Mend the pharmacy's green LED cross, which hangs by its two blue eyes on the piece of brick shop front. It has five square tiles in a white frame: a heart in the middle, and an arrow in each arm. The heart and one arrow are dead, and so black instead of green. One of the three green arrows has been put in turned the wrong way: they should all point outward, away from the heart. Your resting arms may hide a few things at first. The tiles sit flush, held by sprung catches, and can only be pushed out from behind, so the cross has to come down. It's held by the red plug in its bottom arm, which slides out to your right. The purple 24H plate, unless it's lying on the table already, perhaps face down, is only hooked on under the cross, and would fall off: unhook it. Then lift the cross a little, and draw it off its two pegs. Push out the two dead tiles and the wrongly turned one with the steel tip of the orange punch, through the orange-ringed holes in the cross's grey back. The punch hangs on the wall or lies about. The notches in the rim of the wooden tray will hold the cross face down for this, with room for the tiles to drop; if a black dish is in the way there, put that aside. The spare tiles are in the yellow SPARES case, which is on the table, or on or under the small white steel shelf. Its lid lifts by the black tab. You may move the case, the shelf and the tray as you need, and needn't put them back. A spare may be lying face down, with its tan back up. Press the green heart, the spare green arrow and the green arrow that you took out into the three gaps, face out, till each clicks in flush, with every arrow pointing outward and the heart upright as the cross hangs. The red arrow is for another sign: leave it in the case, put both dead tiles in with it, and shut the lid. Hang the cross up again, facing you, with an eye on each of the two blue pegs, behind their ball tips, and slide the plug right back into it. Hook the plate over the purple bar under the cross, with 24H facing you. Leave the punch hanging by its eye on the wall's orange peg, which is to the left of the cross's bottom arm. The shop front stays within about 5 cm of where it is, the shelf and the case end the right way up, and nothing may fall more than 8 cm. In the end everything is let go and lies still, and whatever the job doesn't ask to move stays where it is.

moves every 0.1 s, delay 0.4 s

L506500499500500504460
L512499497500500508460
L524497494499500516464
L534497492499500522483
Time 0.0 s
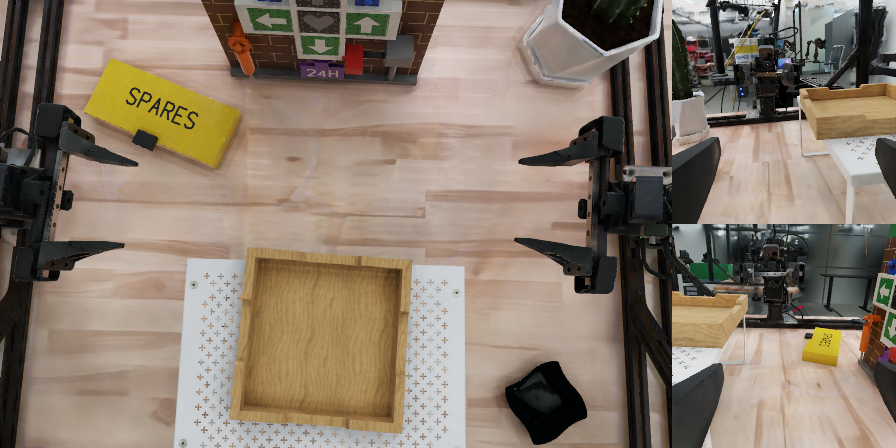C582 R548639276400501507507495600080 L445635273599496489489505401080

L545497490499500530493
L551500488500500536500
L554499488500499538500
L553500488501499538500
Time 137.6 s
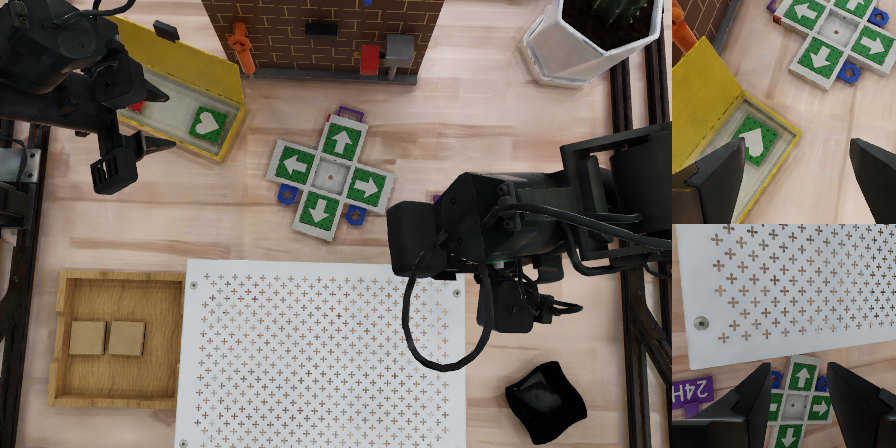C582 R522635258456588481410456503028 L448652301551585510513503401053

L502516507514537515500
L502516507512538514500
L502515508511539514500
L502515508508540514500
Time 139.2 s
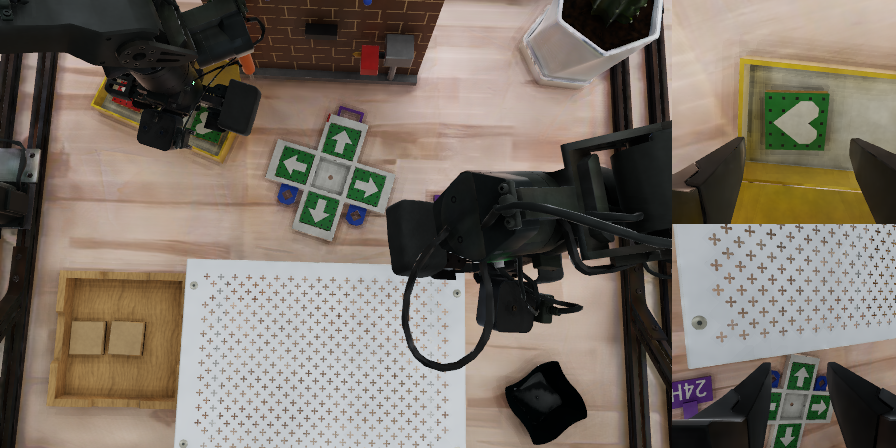C582 R522635258456588481410456503028 L451673311499600500404499529053

L500505501
L500509502
L500515502
L500519502499501501500
L500520501
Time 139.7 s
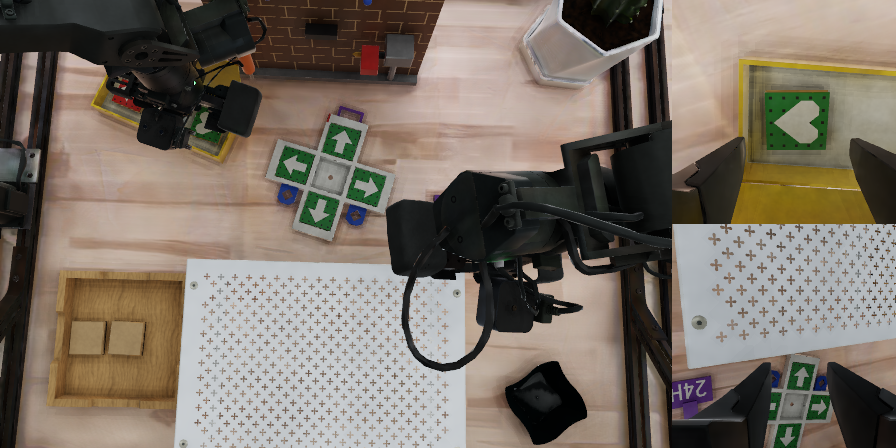C582 R522635258456588481410456503028 L451674311499600500404499530053

L500517501
L499513500
L500511500
L500506500500500500494
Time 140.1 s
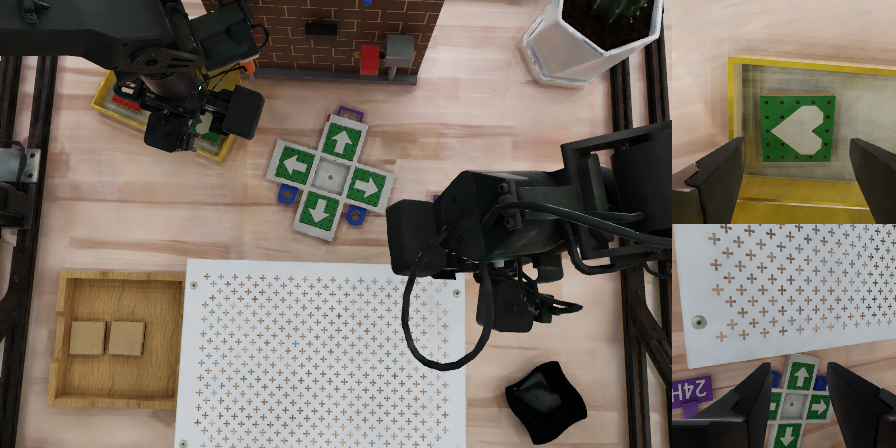C582 R522635258456588481410456503028 L451680312498600500405498530053

L500502500500500500494
L499501500500500500488
L500500499500500500488
L499500499500500500488
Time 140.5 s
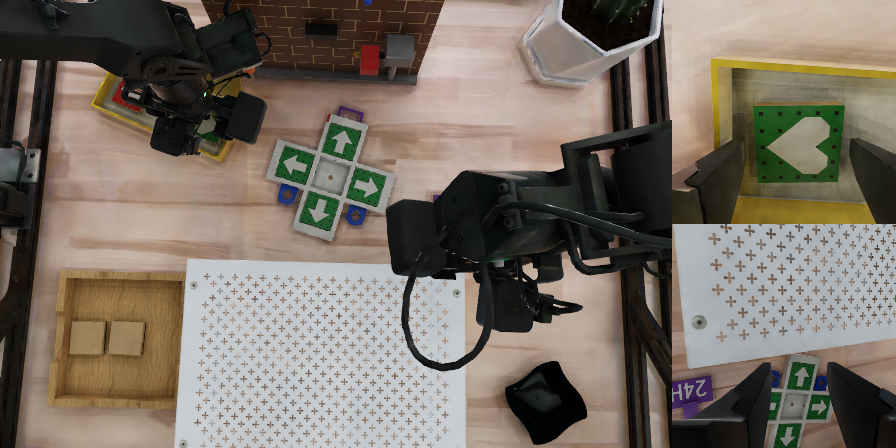C582 R522635258456588481410456503028 L451684312498600500405498530051

L500500500500500500494
L500500500500500500494
L500500500500500500494
L500500500500500500504
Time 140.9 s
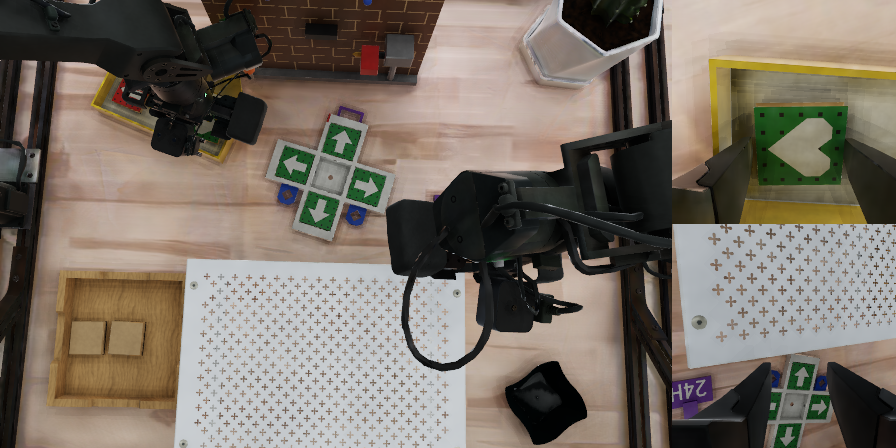C582 R522635258456588481410456503028 L451684312498600500405498530045

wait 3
L500494500
L500488501
L500478500500498500500
L500469498500497500500
L504472492500486499500
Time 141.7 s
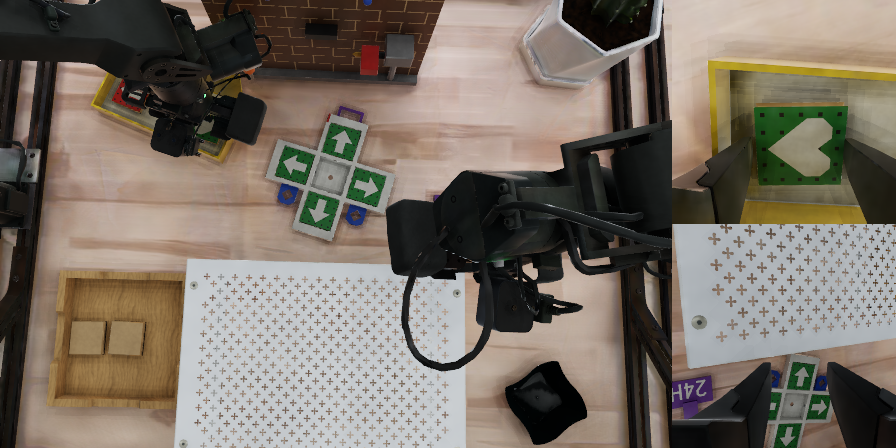C582 R522635258456588481410456503028 L451684312499600500405499530046

L508479487499475499500
L516486484499466500500
L523489483499462500500
L531495481499461500500
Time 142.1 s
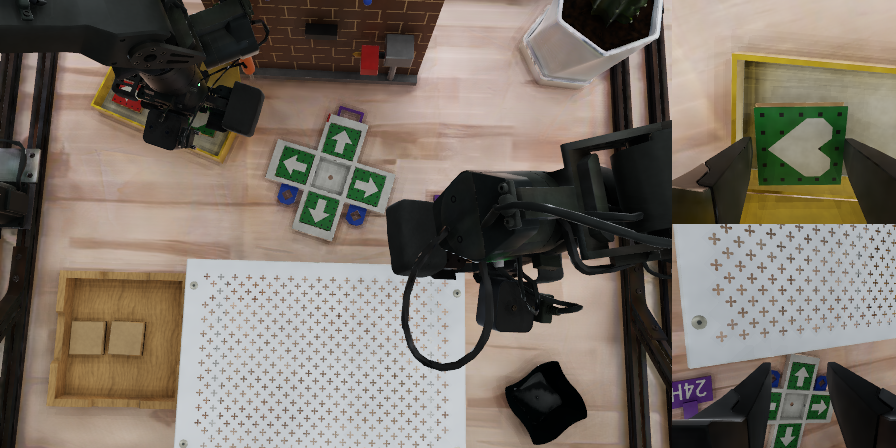C582 R522635258456588481410456503028 L452674311498600500403498524046

L537498482499461499500
L542502484499461500500
L545505484499461500500
L549508485499461500500
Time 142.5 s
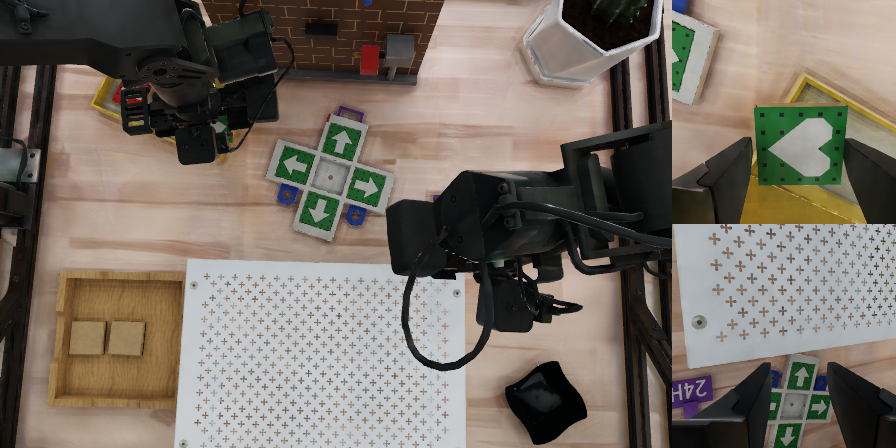C582 R522635258456588481410456503028 L460670305499600499404498473046

L552510486499461499500
L548511488499465499500
L543511491499469500500
L530508495500478500500
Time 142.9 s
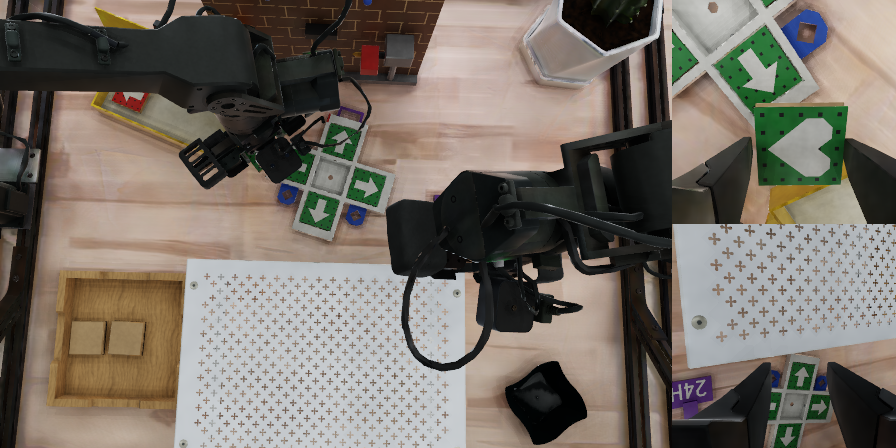C582 R522635258456588481410456503028 L478672298499600499431499427046

L518505497500486500500
L508502499500494500500
L503500499
hold
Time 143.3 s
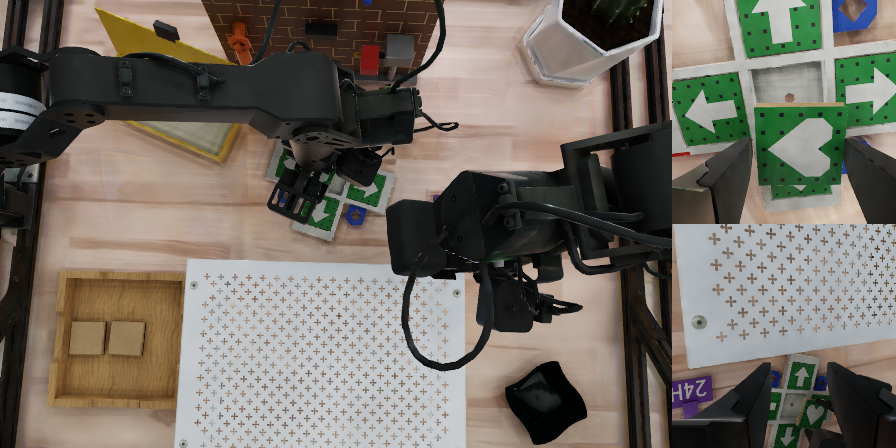C582 R522635258456588481410456503028 L494677293499600499468499405046

hold
hold
hold
hold
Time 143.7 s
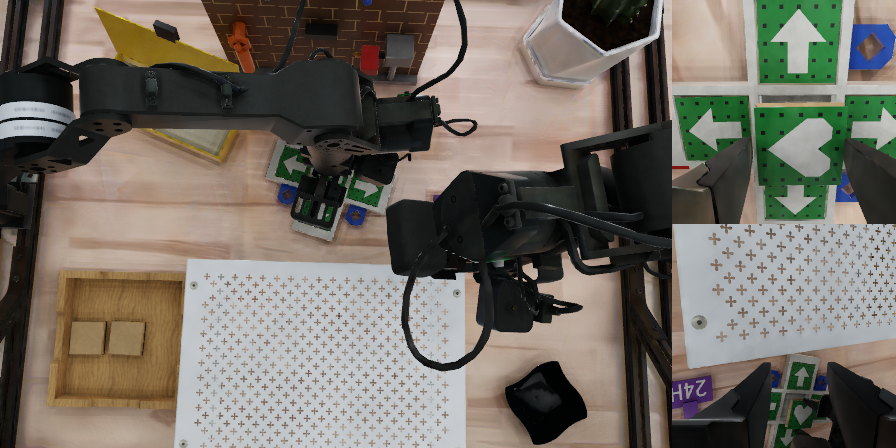C582 R522635258456588481410456503028 L496677293499600499472499404046

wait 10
L500504500
L498510500501501502500
L498513501
L499513501
L500510500
L499508500
L500504500500500501514
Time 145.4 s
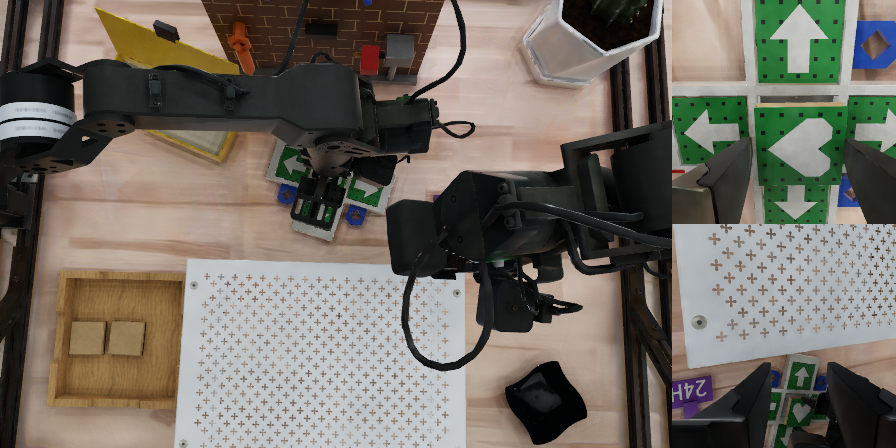C582 R522635258456588481410456503028 L495680293498600500472500404046

L500502500500500501509
L500500500500500500505
hold
hold
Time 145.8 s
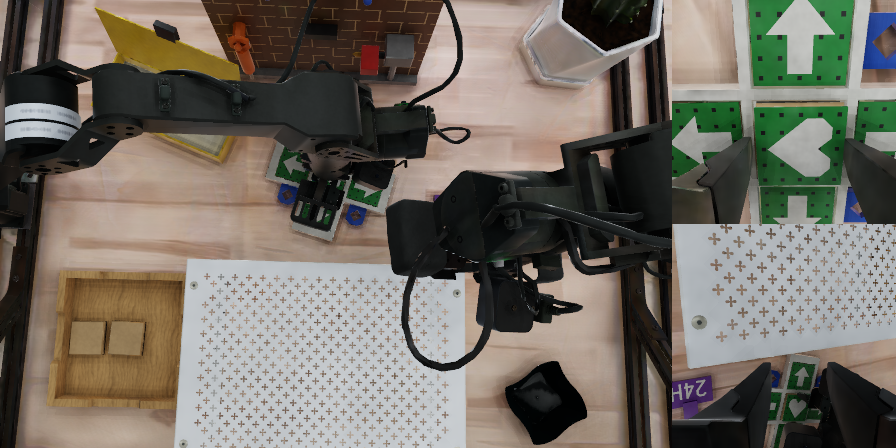C582 R522635258456588481410456503028 L496683293498600500472500404048

hold
L500498499
L501493500
L500492499
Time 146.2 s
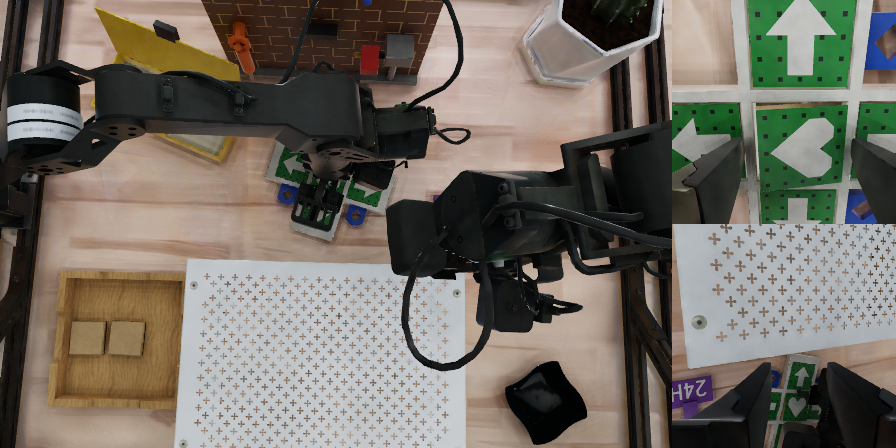C582 R522635258456588481410456503028 L495683293497600500472499404054

L501492499
L500495500500500500494
L500497500500500500494
L500500500500500500488
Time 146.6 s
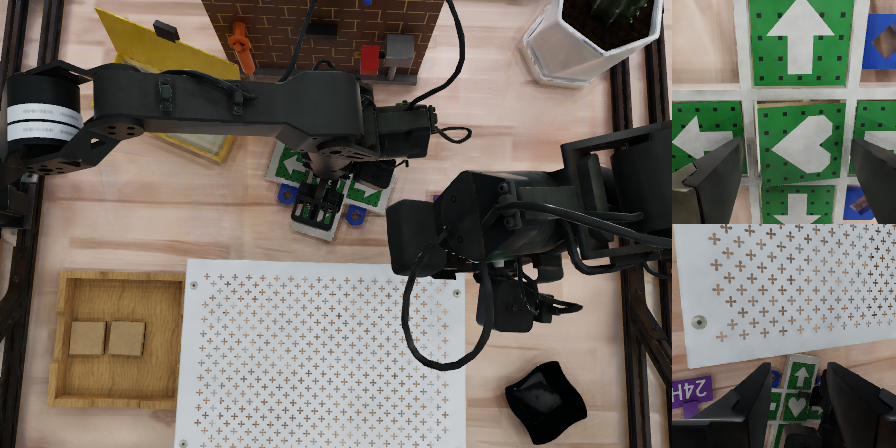C582 R522635258456588481410456503028 L495682293497600500472499404054

L501500500500500500488
L501499500500500500488
L500501500500500500488
L500499500500500500491
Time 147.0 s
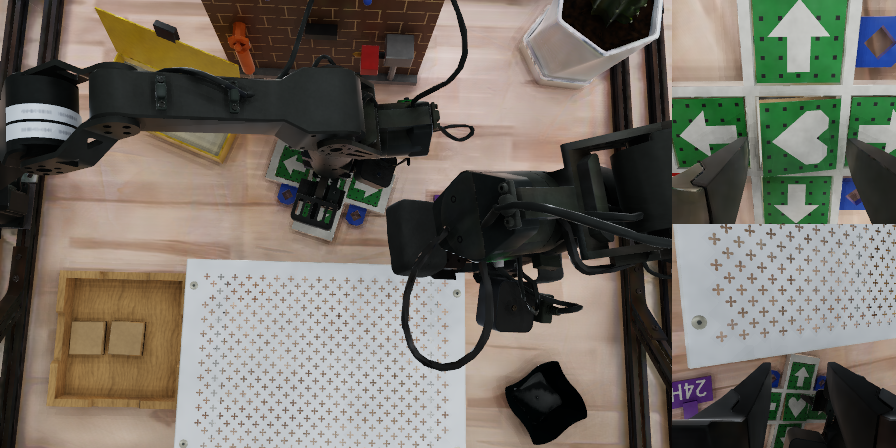C582 R522635258456588481410456503028 L496680293497600500472499404046

L500500499500500500495
hold
hold
hold
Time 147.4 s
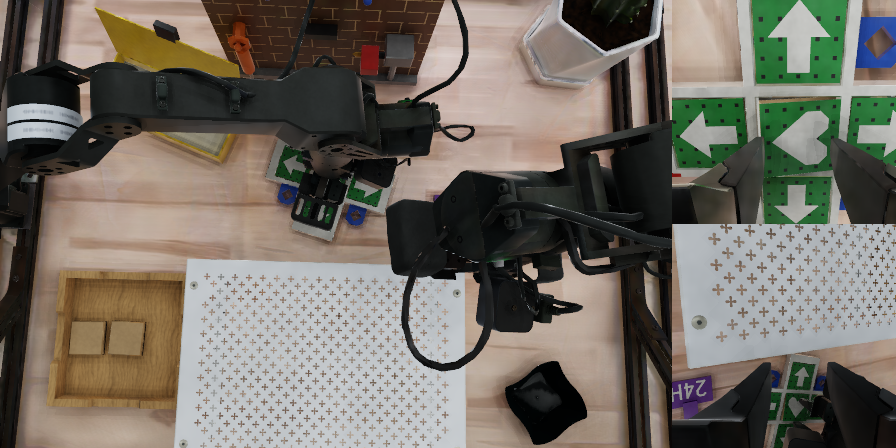C582 R522635258456588481410456503028 L496680293497600500472499404029

hold
hold
hold
hold
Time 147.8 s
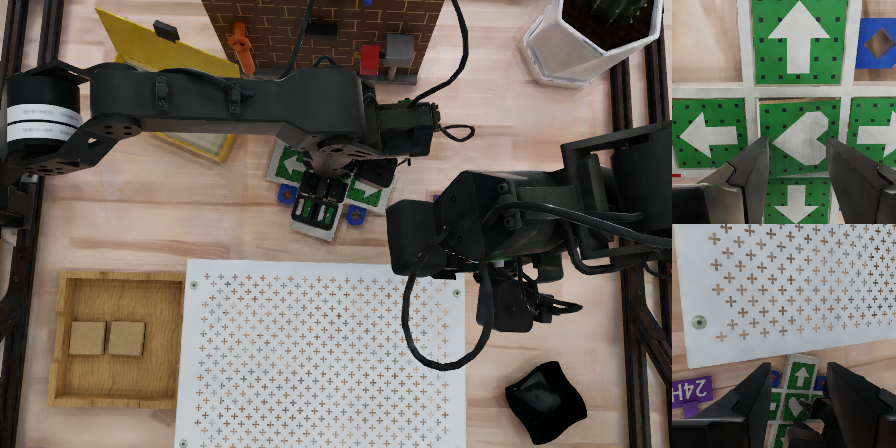C582 R522635258456588481410456503028 L496680293497600500472499404028

hold
L500502501
L500504500
L500505500
L500505500
L501504500
L500505500
L500504500
L500505500
L500505501
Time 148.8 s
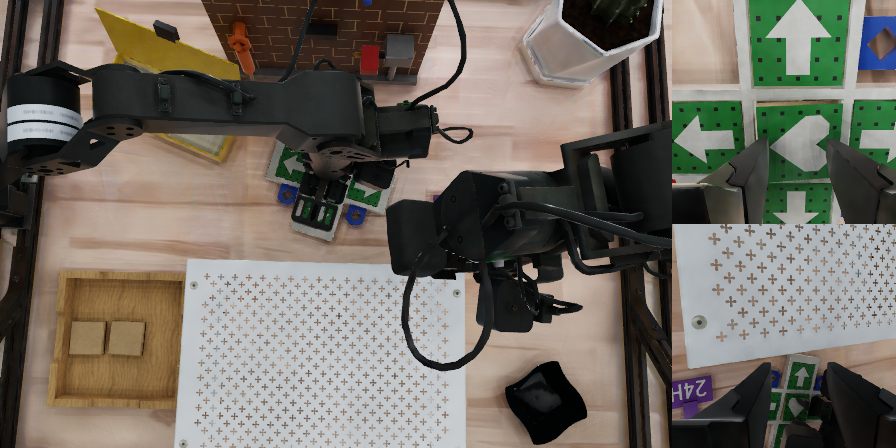C582 R522635258456588481410456503028 L496682293497600500472499404028

L500505500
L500503500
hold
hold
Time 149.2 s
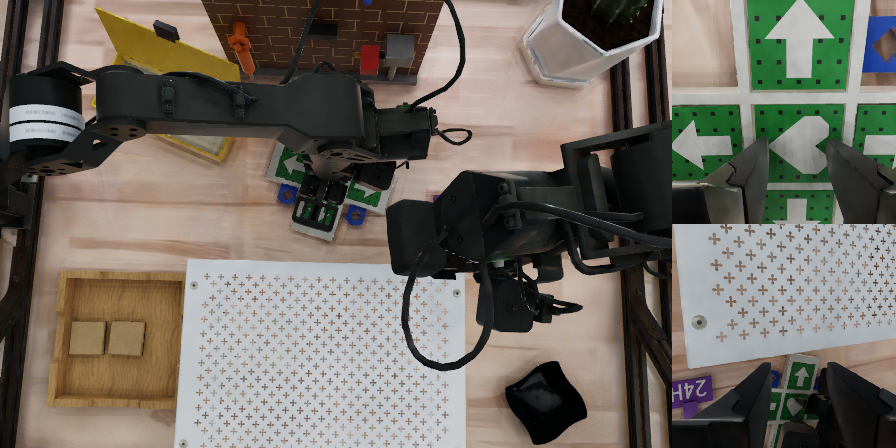C582 R522635258456588481410456503028 L496684293498600500472500404028

L499502501
L499502500
L499503500
L499502500
L499502500
L499502500
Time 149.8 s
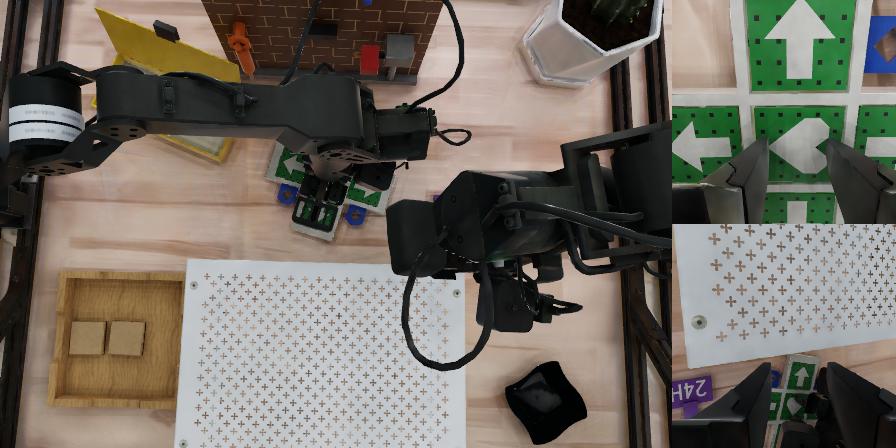C582 R522635258456588481410456503028 L496684293498600500472500404028

hold
L500495500
L499488500
L494476499
L491465499
L472464496499499501531
L456467493498497501531
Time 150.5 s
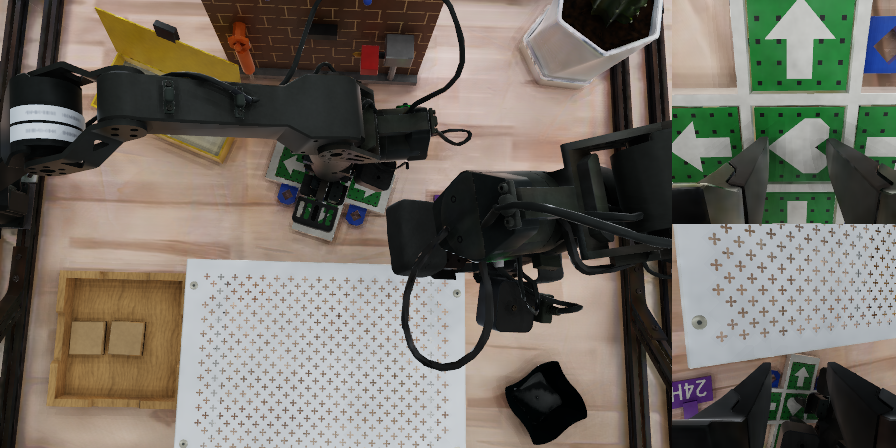C582 R522635258456588481410456503028 L496683293497600500472499404028

L444472487498496502521
L441474482498496502500
L440481475498496503500
L440485471498496503500
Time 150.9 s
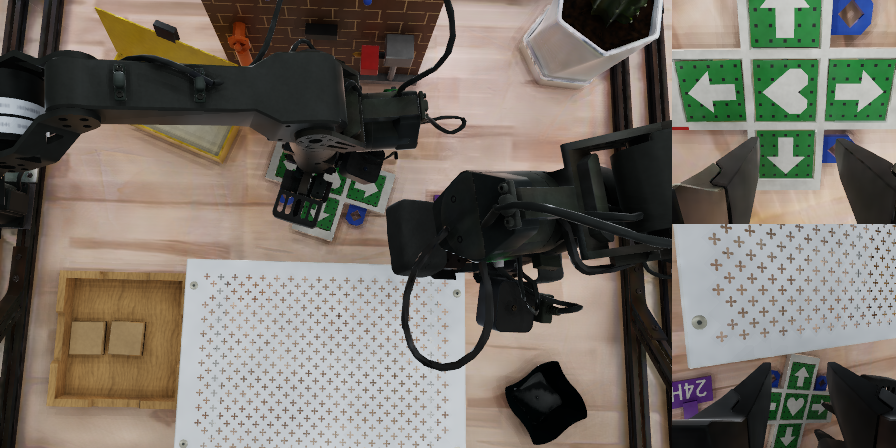C582 R522635258456588481410456503028 L485669292496600500473498404054

L442492465499496503500
L444495461499496503500
L447501456499495504500
L449505455499494504500
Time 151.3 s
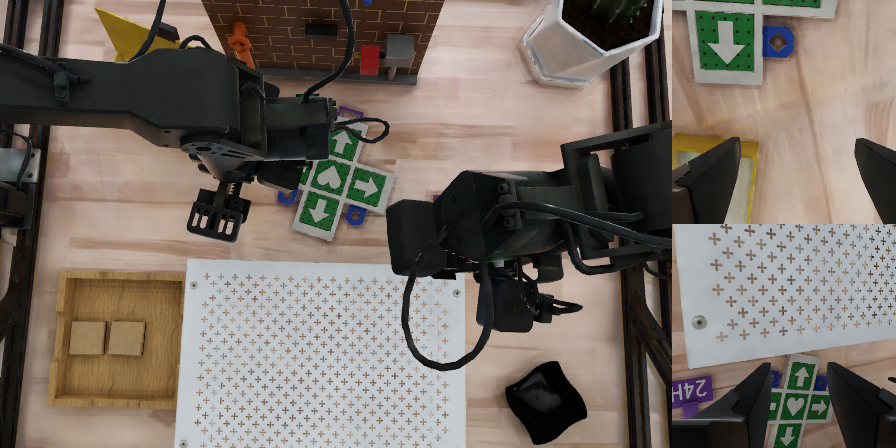C582 R522635258456588481410456503028 L462660283492600497479496402058

L451511452500495504500
L454514451501495504500
L458519449502494505500
L460522448502494505500
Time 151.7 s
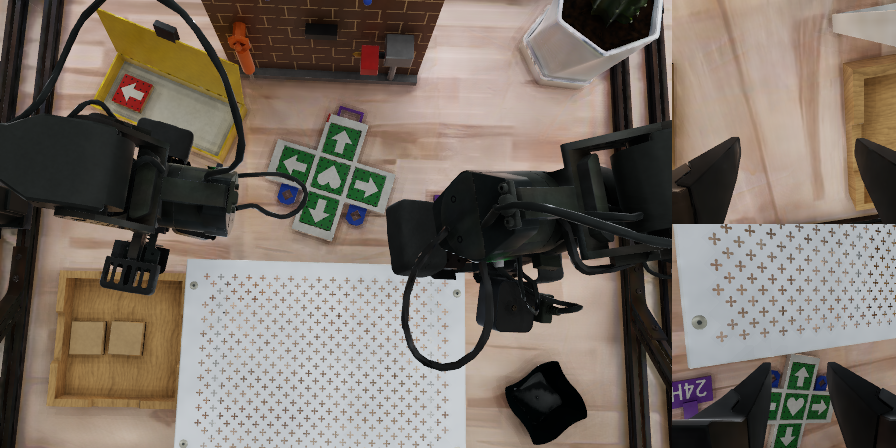C582 R522635258456588481410456503028 L440660267488599497486495401058

L468523453502494505500
L473522458502495504500
L484516472502496503500
L490510482502498502500
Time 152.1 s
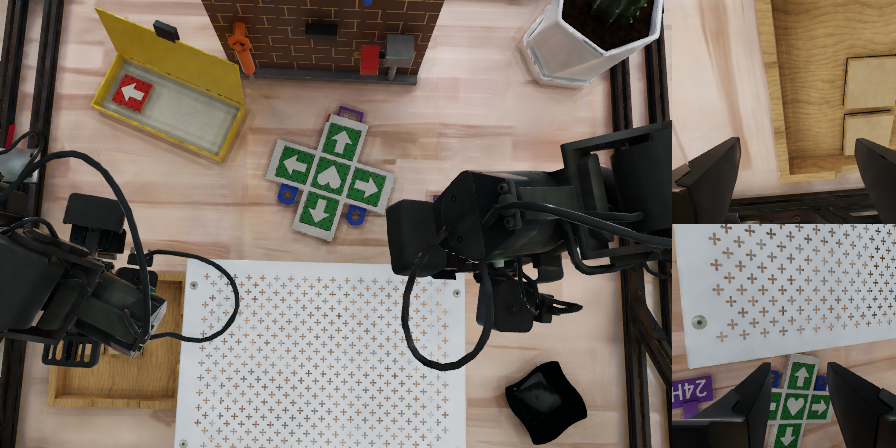C582 R522635258456588481410456503028 L422666247483598499493498400058

L496504493
L499501497
hold
hold
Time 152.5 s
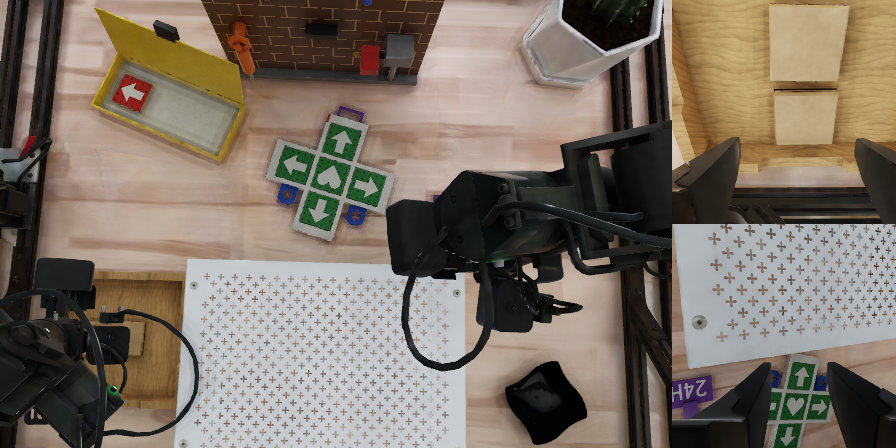C582 R522635258456588481410456503028 L414673235479598501499501400058

hold
hold
L500504499
L499509499
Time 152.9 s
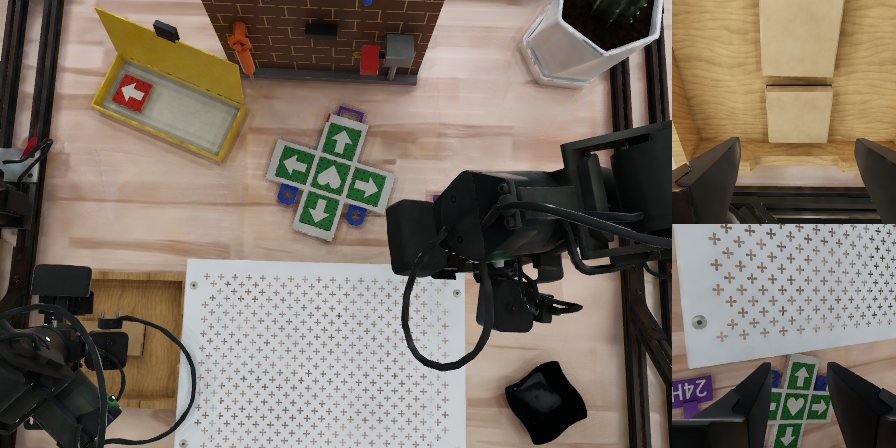C582 R522635258456588481410456503028 L414674235478598501499501400058

L498514499499500499500
L498517499
L498517500
L498514500
L498512500
L498510499
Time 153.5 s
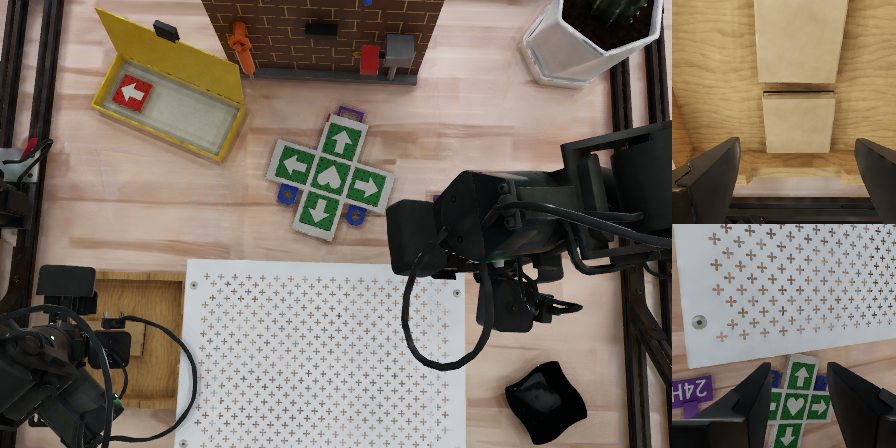C582 R522635258456588481410456503028 L413679234479598501498500400058

L499506500500499500494
L500502500500500500494
L500500500500500500488
L500499500500500500488
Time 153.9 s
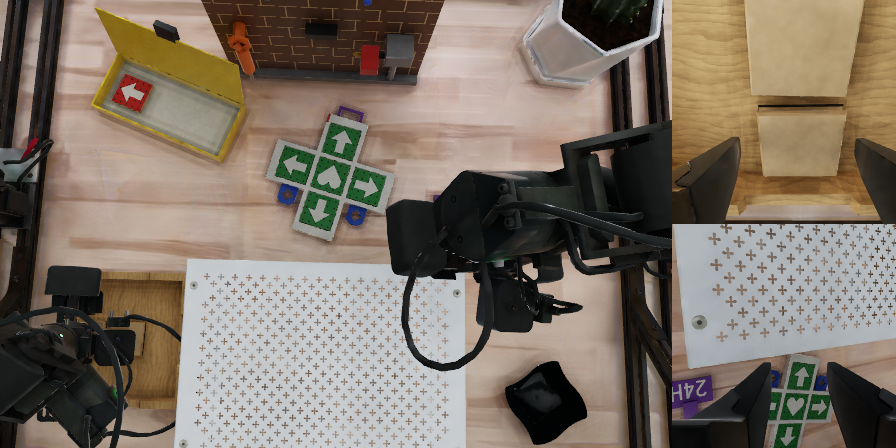C582 R522635258456588481410456503028 L412684235480598501498500400058

L499499500500500500488
L500499500500500500488
L500500500500500500494
L500500500500500500494
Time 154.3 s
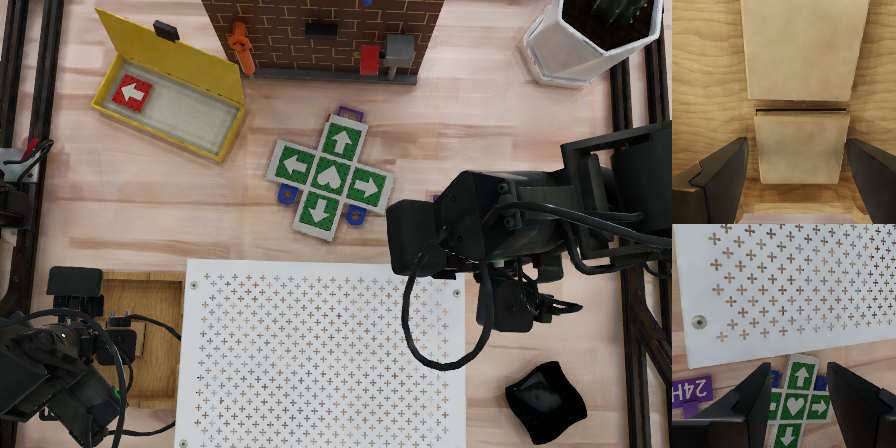C582 R522635258456588481410456503028 L412684235480598501499500400046

L500500500500500500494
L500500500500500500504
hold
hold
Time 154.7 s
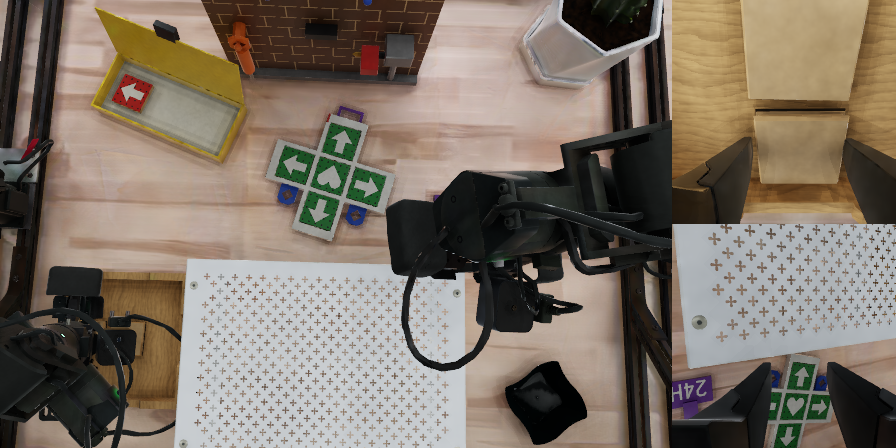C582 R522635258456588481410456503028 L412684235480598501499500400045

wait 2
L500494500
L500488500
L501477502
L502469503499502499500
L509471514497511497500
L517477524496518495500
L524482536495527493500
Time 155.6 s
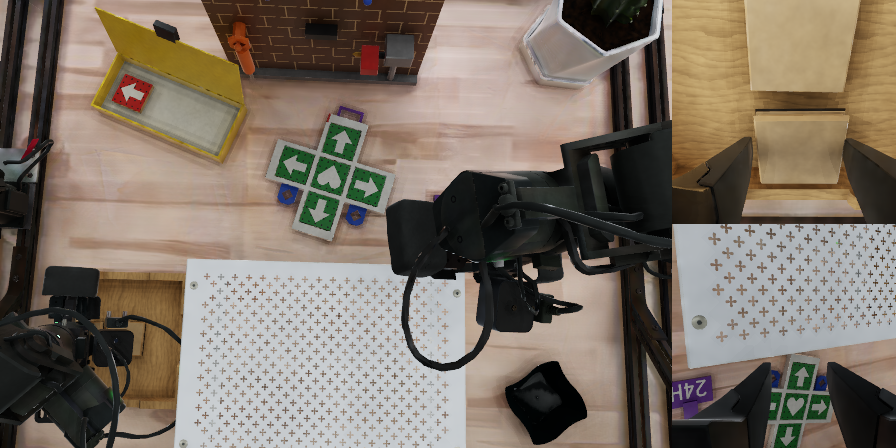C582 R522635258456588481410456503028 L412680234480598500499500400045

L527483544495532492500
L528487548496535491500
L528490548498535491500
L526495550501535492500
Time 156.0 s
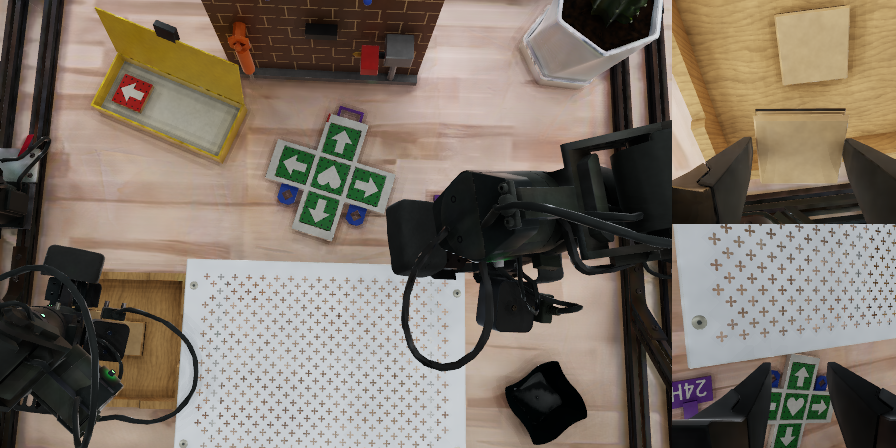C582 R522635258456588481410456503028 L419669243485599498477495403045

L525498550502535493500
L525501552504535493500
L524504553505536494500
L523507554507537496500
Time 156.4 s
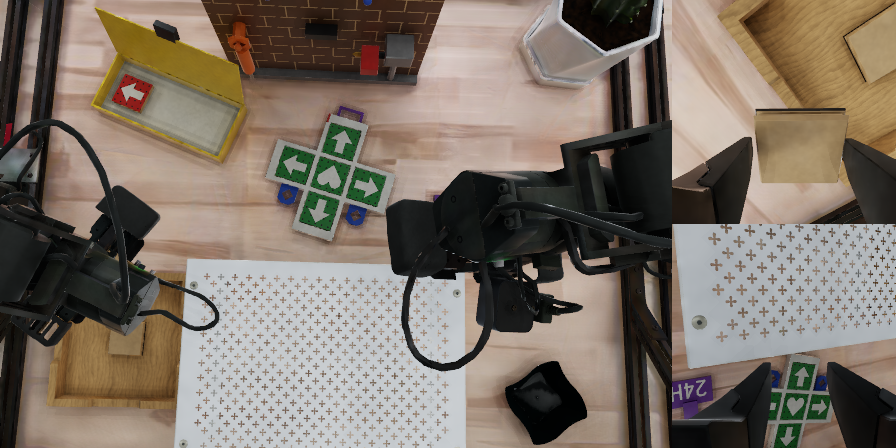C582 R522635258456588481410456503028 L430665262494600499433495426045

L521510556509537497500
L521511557511537499500
L520513558512538501500
L516513552511534503500
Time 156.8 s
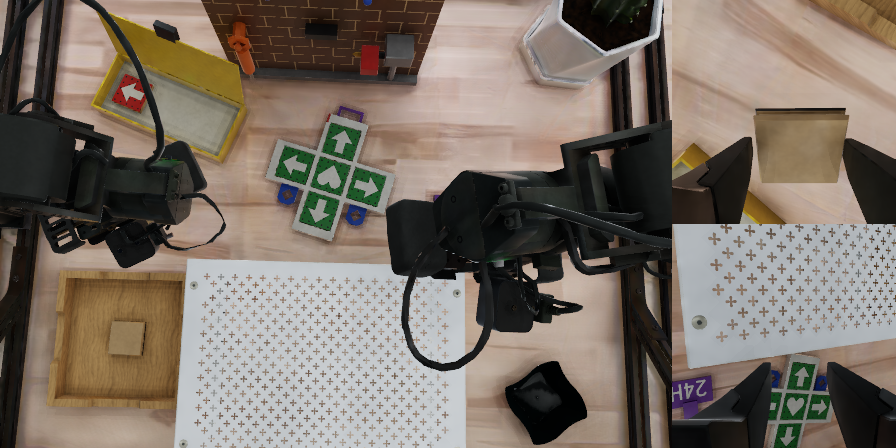C582 R522635258456588481410456503028 L440667282502600504406503467045

L514512544510529503500
L509509530507519503500
L506506519505512502500
L503502508502505501500
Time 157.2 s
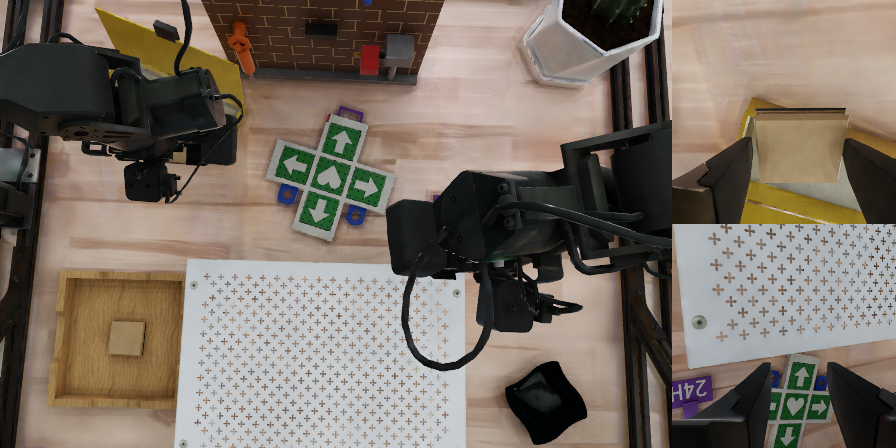C582 R522635258456588481410456503028 L448672304507599515402504519045

L501500503
hold
hold
hold
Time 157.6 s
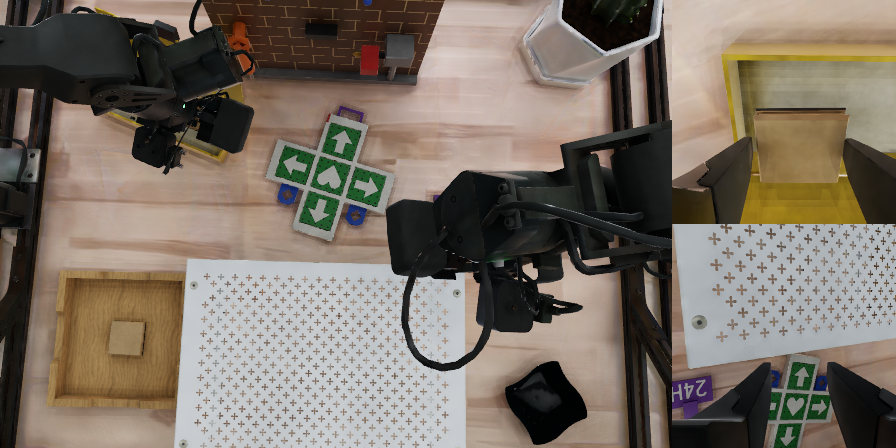C582 R522635258456588481410456503028 L451675313507598519407500538045

hold
L500504500
L500508501
L500515500
L501519500501500499500
L500518499
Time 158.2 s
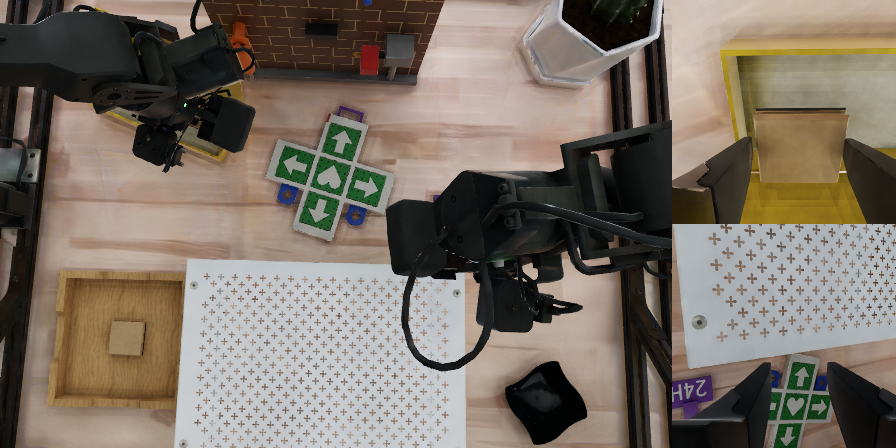C582 R522635258456588481410456503028 L451675313507598519407500538045

L500514500
L500511500
L500510500
L500505500500500501514
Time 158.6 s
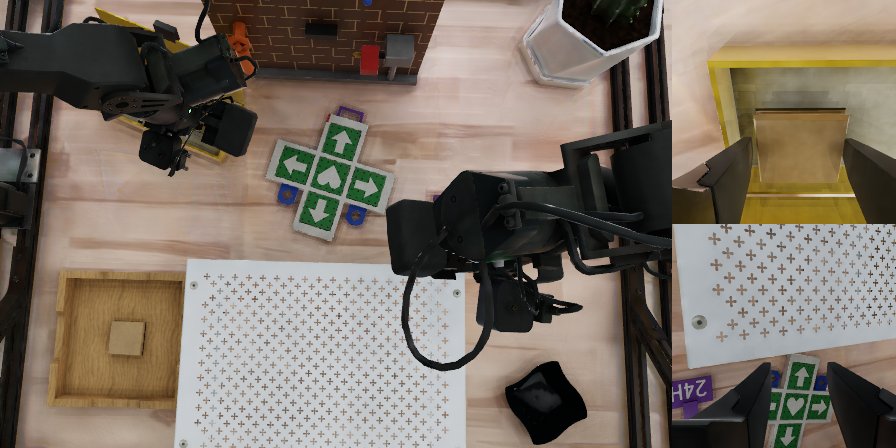C582 R522635258456588481410456503028 L452681313508598520407500538045

L499502500500500500508
L500500500
hold
hold
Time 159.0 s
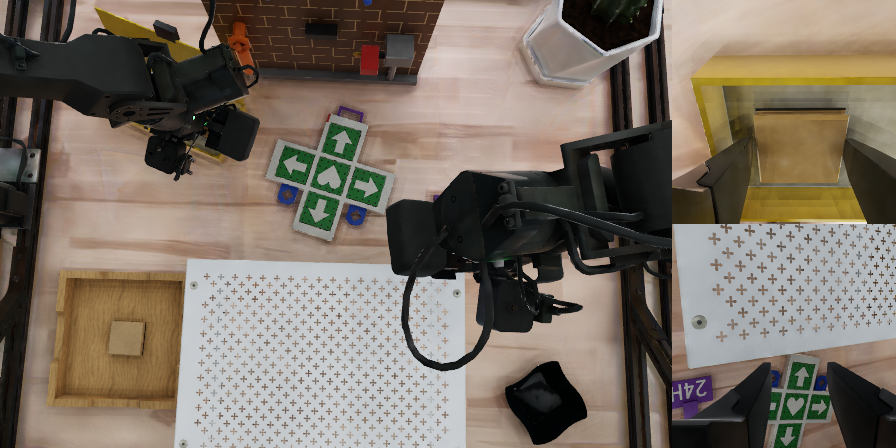C582 R522635258456588481410456503028 L452685313508598520407500538048

hold
hold
hold
hold
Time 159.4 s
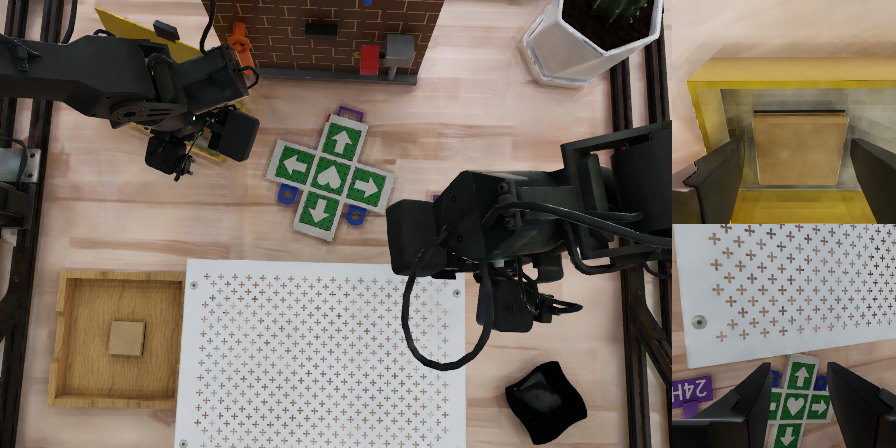C582 R522635258456588481410456503028 L451685313508598520407500537054

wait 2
L499494499
L498489498
L498477494
L496470491
L493467480500507500505
L488470470500513500505
L484475455500519501500
L481478447501522501500
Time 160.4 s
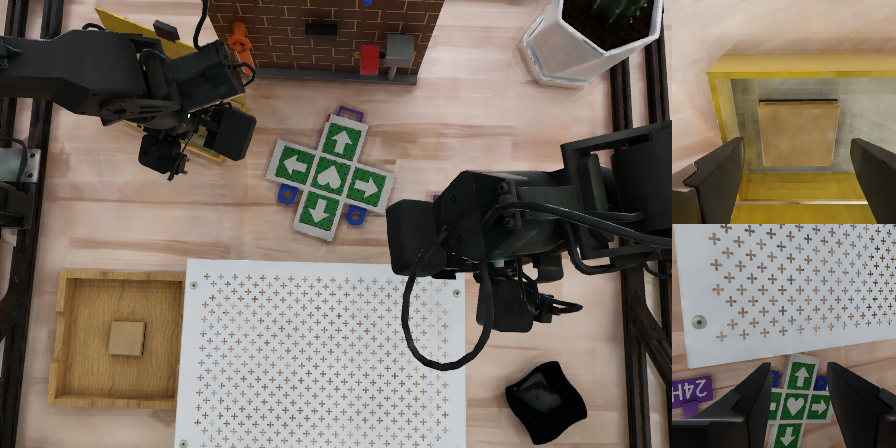C582 R522635258456588481410456503028 L451677311508598520407500538054

L480485442500525501500
L480492440500526500500
L480500439500526501500
L481504439500526501500
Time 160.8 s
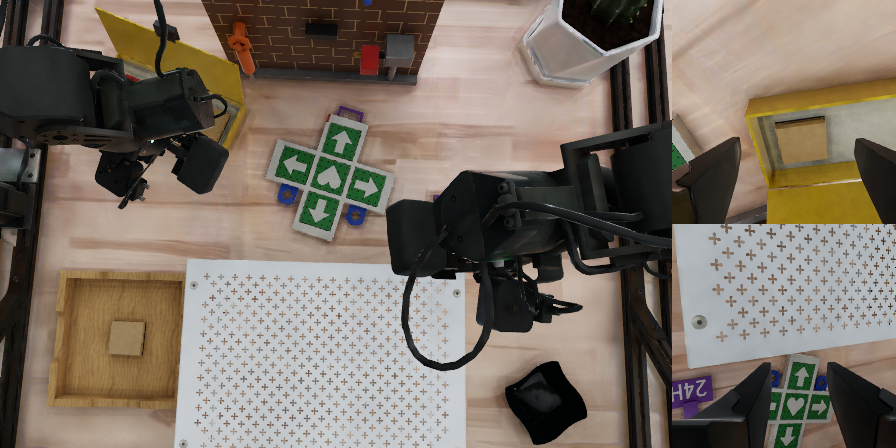C582 R522635258456588481410456503028 L445666295512598518419499559058

L481508440500525500500
L481512441500525500500
L481515441500526500500
L481516442501526500500
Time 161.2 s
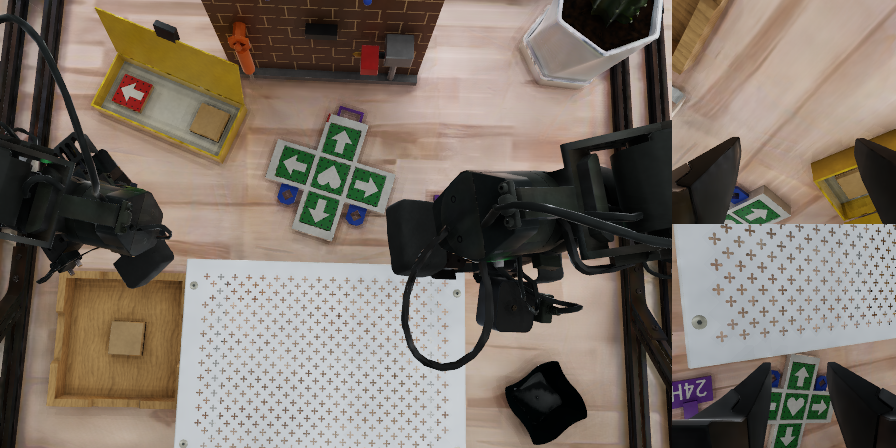C582 R522635258456588481410456503028 L437664271517598513445498584058

L482515450501523500500
L485512457500520500500
L490508471500514500500
L494505480500510500500
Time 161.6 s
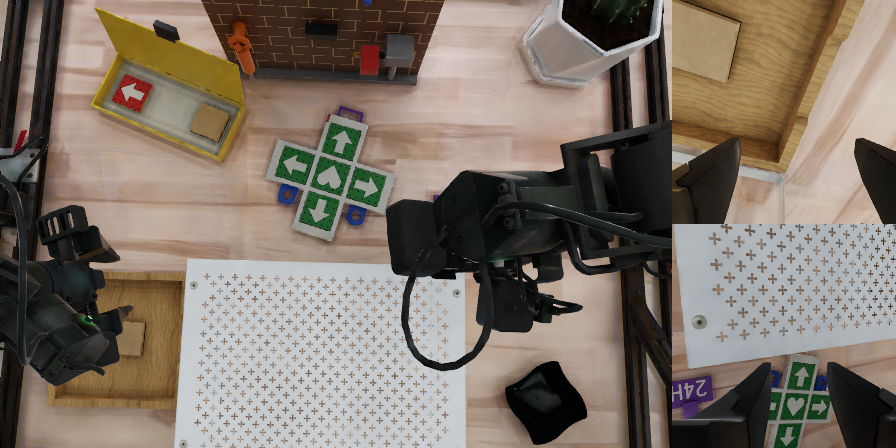C582 R522635258456588481410456503028 L429670247520598506479498598058

L497502492500504500500
L499501497
hold
hold
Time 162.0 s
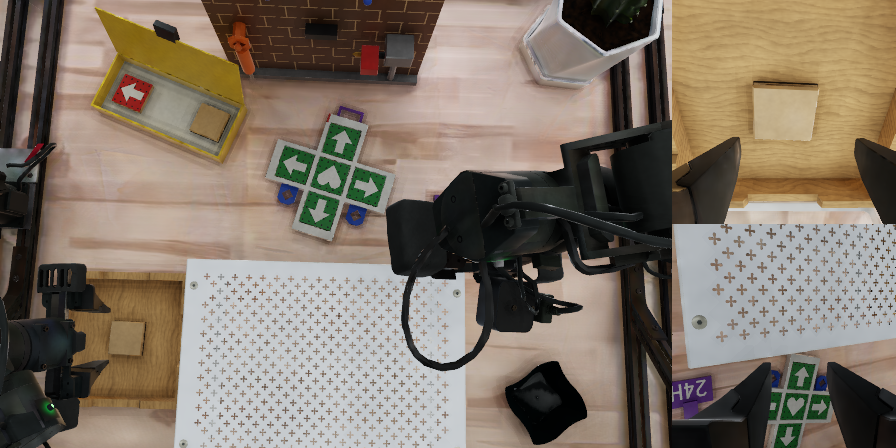C582 R522635258456588481410456503028 L424674235521598503500497600058

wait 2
L501504501
L502508500500501501500
L504514500499502501500
L506517500
L505517500
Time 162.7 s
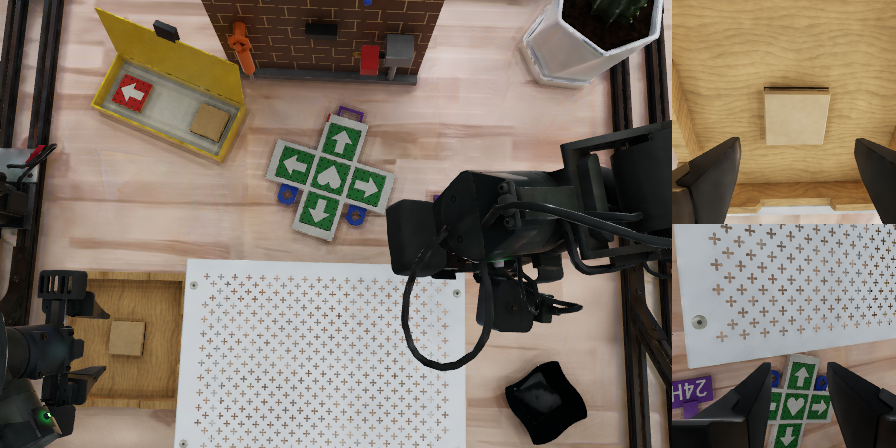C582 R522635258456588481410456503028 L424674234522598502501498600058

L504515499
L502513500
L502510500
L502505499500501500494
